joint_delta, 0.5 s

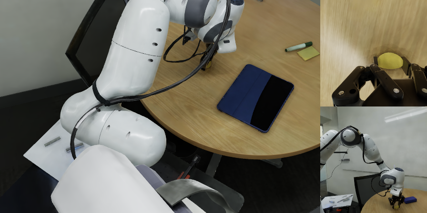R joints 6 41 -1 -110 23 150 71, 608 74 -5, -1 18 -98, 100 6 0, 50. Camera -333 -362 1120, 48 34 -81, 57 -82 0

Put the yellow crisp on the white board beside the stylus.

R528387489401486488527460
